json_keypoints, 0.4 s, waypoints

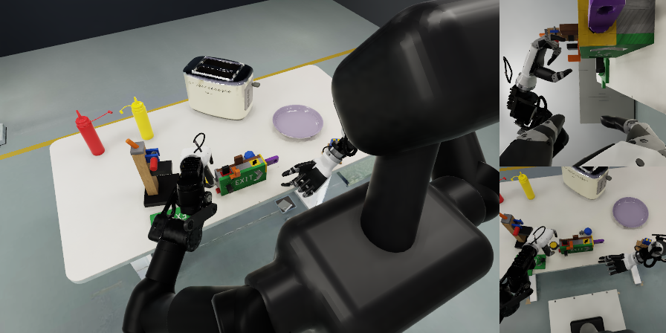R 361 -92 78, 29 96 0, -3 1 -100, 37, tips -21 113 186, -21 170 203, -34 117 152, -55 123 145, -76 129 139. L 458 94 118, -1 -41 -91, 95 -30 13, 65, tips 19 116 170, 21 212 182, 30 145 130, 52 150 125, 74 154 119. Camera -105 274 811, 58 -31 -75, -47 -88 0
{"right": {"points": [326.8, -206.9, 77.6, 362.1, -92.3, 106.1, 360.7, -91.8, 49.3], "thumb": [-21.0, 113.3, 185.9], "index": [-21.4, 170.1, 203.1], "middle": [-33.8, 117.4, 151.8], "ring": [-54.9, 123.2, 145.2], "little": [-76.0, 129.3, 139.4]}, "left": {"points": [458.8, 143.3, 227.4, 498.0, 81.3, 123.3, 417.6, 106.5, 112.7], "thumb": [19.2, 116.2, 170.1], "index": [20.7, 211.8, 181.6], "middle": [30.3, 145.3, 130.4], "ring": [52.2, 150.1, 124.8], "little": [73.5, 154.0, 119.0]}}

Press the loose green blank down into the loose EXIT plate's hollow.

{"right": {"points": [327.0, -207.2, 77.5, 362.4, -92.5, 109.6, 360.8, -92.0, 45.5], "thumb": [-21.0, 113.9, 185.7], "index": [-21.5, 169.3, 203.1]}, "left": {"points": [405.3, 177.6, 229.1, 452.2, 123.7, 122.5, 374.5, 168.3, 104.8], "thumb": [19.2, 116.3, 170.1], "index": [20.7, 211.7, 181.6]}}
